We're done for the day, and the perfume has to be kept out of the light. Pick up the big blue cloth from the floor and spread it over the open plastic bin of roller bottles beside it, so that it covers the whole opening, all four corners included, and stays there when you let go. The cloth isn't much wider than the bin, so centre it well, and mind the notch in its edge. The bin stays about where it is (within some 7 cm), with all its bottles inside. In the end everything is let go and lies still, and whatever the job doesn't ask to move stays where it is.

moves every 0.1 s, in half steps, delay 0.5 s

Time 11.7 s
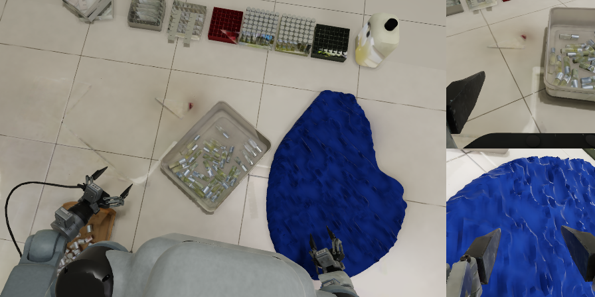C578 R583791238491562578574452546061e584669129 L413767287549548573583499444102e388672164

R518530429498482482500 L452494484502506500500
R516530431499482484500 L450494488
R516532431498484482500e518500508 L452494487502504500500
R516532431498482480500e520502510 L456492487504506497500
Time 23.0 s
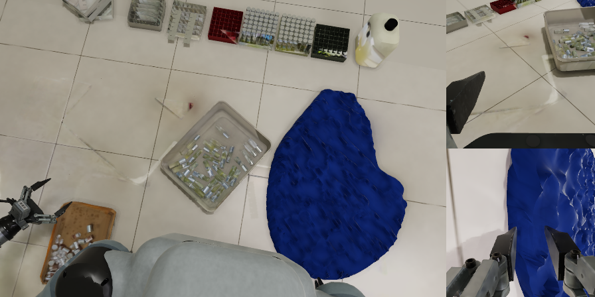C578 R588827195487553584513417554029e579699142 L374759275564540566571502430102e380677175

R497502496
R498502498
R496500499
hold
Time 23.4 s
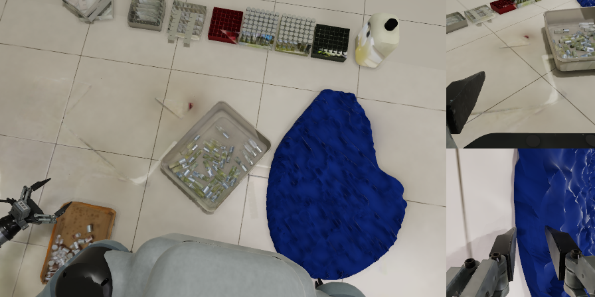C578 R589829194487553584513417554030e579702144 L374759275564540566571502430102e380677175

hold
R500502498500498498500
R500504498
R500504500
R500504502
R500506500
R500506500
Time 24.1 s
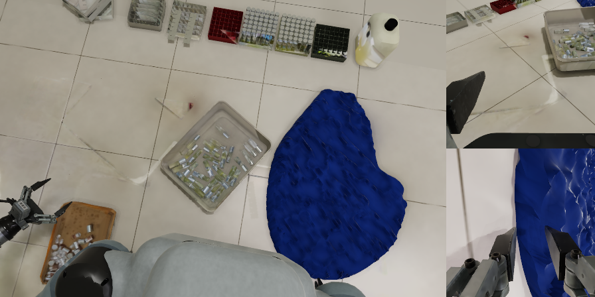C578 R588829194487553584513417554030e579702144 L374759275564540566571502430102e380677175

R502506500
R502506500
R502506500
R500506500
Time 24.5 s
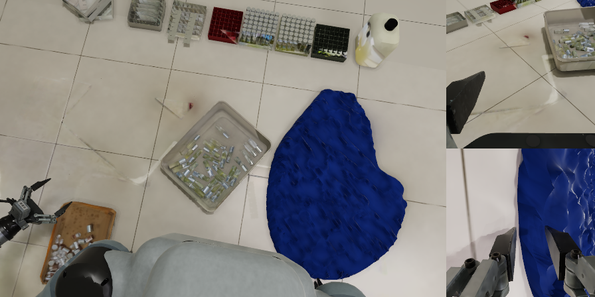C578 R588830194486553584512417555030e579702144 L374759275564540566571502430102e380677175

R500506500
R500506500
R500500500
hold
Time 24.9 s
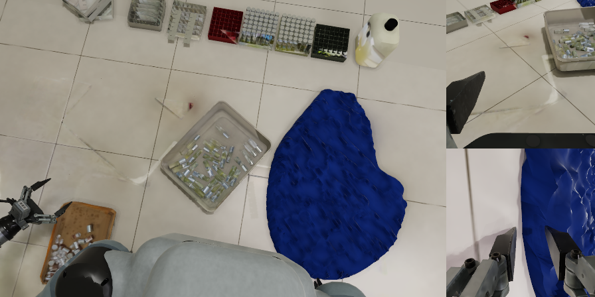C578 R588831194486553584512417555030e578704145 L374759275564540566571502430102e380677175

R500498500
hold
hold
R504500501
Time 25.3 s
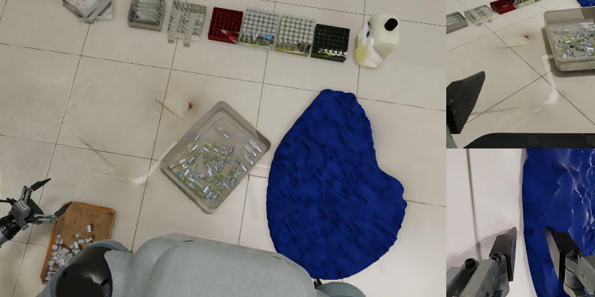C578 R588831194487553584512417554030e578705146 L374759275564540566571502430102e380677175

R504500501
hold
hold
hold
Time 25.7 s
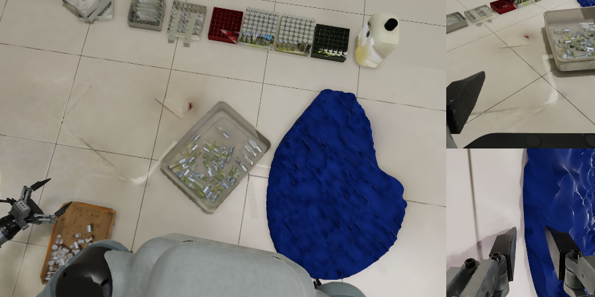C578 R587831194486553584512417555030e578704145 L374759275564540566571502430102e380677175

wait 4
R501500504
R502500510
R503498514
R501498514
R501498512
R500498510
R500498510
R500498508
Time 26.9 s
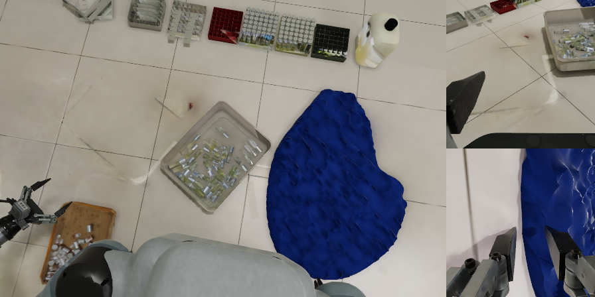C578 R589831195487553584512417555030e579704146 L374759275564540566571502430102e380677175

R499498506502500502470
R498498502502500502470
R498500502500500500480
R496502499500500500494
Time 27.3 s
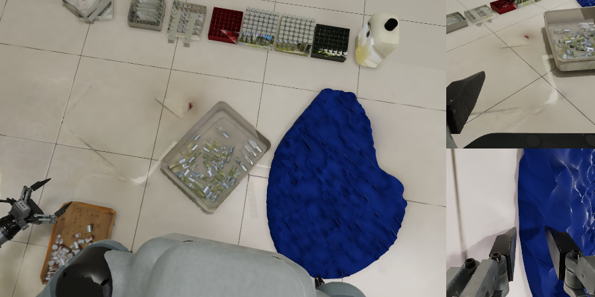C578 R589831197486553583511417555030e579704145 L374759275564540566571502430102e380677175

R496500499500500502494
R496500499500500502494
hold
hold
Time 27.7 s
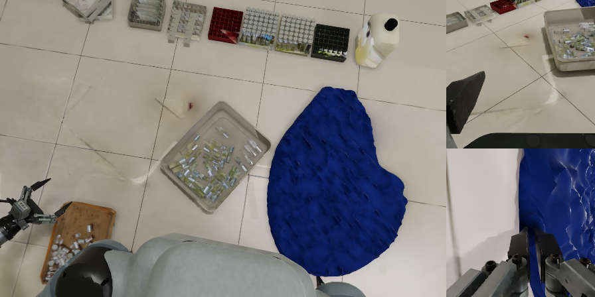C578 R590831198486553584512417554007e579704146 L374759275564540566571502430102e380677175

hold
hold
R502486508502502500494
R505472515504502497494
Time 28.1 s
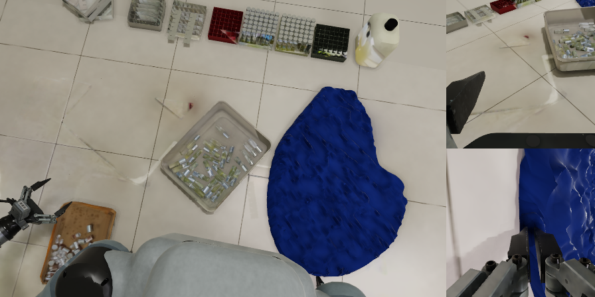C578 R589831198486552584512417554007e579703145 L374759275564540566571502430102e380677175

R512448528507504496494
R516430539511504496494
R519406553513506495494
R521394559515506495494
R519386563517506494500
R519388563517506494500
R518388568517506494500
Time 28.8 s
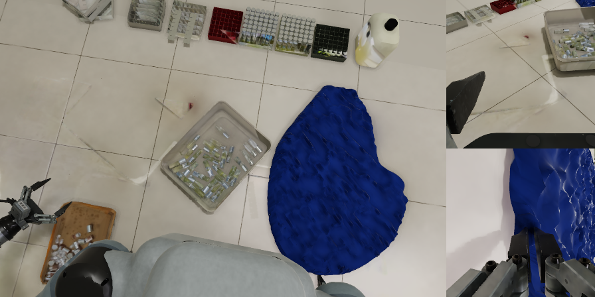C578 R590825200489551585512415552007e580698141 L374759275564540566571502430102e380677175

R521390569515508495500
R521392573515508495500e516440487
R520396576515508493500e516446490
R519400580513508493500
